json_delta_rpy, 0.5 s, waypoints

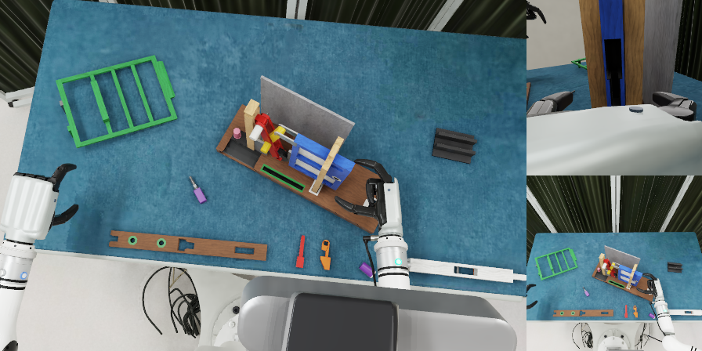R 418 -139 143, 39 92 -4, 92 -39 -4, 80, tips -8 54 134, -8 150 141, -15 90 84, -33 89 79, -52 94 76. L 338 395 199, 52 -32 -79, 84 -1 55, 74, tips -7 48 137, -7 138 145, 6 84 87, 23 85 82, 42 91 79. Camera 202 15 1118, 21 2 -98, 10 -99 0

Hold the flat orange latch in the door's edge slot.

{"right": {"position": {"x": 3.1, "y": -72.3, "z": -12.5}, "rotation": {"roll": -1.2, "pitch": 11.6, "yaw": -7.1}, "grip": 0.71, "thumb": {"thumb_x": -0.1, "thumb_y": 0.7, "thumb_z": 0.1}, "index": {"index_x": 0.0, "index_y": -0.7, "index_z": 0.1}, "middle": {"middle_x": 0.0, "middle_y": 0.0, "middle_z": 0.1}, "ring": {"ring_x": 0.0, "ring_y": 0.0, "ring_z": -0.1}}, "left": {"position": {"x": -6.6, "y": -85.5, "z": -27.0}, "rotation": {"roll": 5.5, "pitch": 2.6, "yaw": -13.6}, "grip": 0.65, "thumb": {"thumb_x": 0.0, "thumb_y": 1.6, "thumb_z": 0.1}, "index": {"index_x": 0.2, "index_y": -1.4, "index_z": 0.0}}}
